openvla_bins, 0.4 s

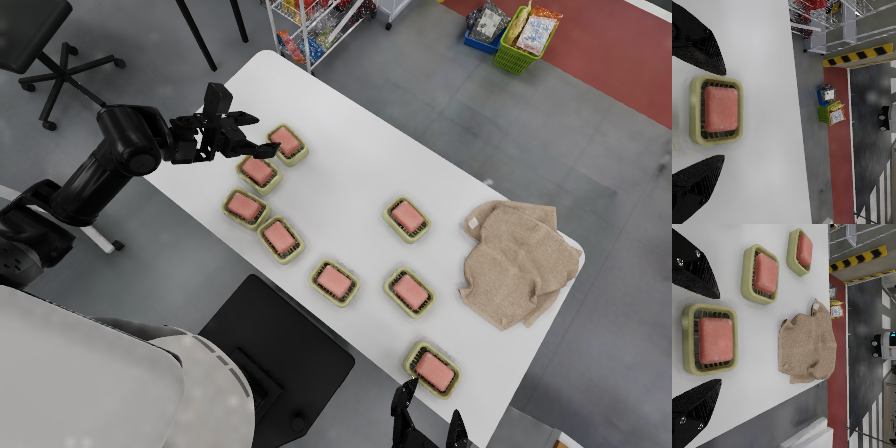R 213 351 643, 49 -42 76, 78 59 -18, 92. L -173 -247 823, 60 -31 73, 65 72 -23, 92. Camera 839, -1 -29 -96

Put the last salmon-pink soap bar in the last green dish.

123 135 128 128 129 128 255 120 134 128 128 128 128 255
